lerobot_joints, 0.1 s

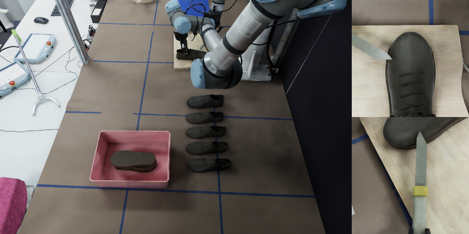R joints 7 -89 118 -61 88 23, 207 -206 49, 12 23 -97, 89 -46 -1, 18. L joints -27 -147 -75 -87 -123 109, 361 -40 61, -26 -1 -96, -4 100 0, 47. Camera 382 1123 1031, 2 -57 -82, -100 -3 -1
{"right_j1.pos": 7.0, "right_j2.pos": -88.7, "right_j3.pos": 118.3, "right_j4.pos": -61.4, "right_j5.pos": 88.2, "right_j6.pos": 23.2, "right_grip.pos": 20, "left_j1.pos": -26.6, "left_j2.pos": -146.7, "left_j3.pos": -74.6, "left_j4.pos": -86.7, "left_j5.pos": -122.9, "left_j6.pos": 108.9, "left_grip.pos": 54}

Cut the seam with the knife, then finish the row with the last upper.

{"right_j1.pos": 3.9, "right_j2.pos": -89.0, "right_j3.pos": 119.3, "right_j4.pos": -62.4, "right_j5.pos": 85.6, "right_j6.pos": 24.9, "right_grip.pos": 0, "left_j1.pos": -26.6, "left_j2.pos": -146.7, "left_j3.pos": -74.6, "left_j4.pos": -86.7, "left_j5.pos": -122.9, "left_j6.pos": 108.9, "left_grip.pos": 8}
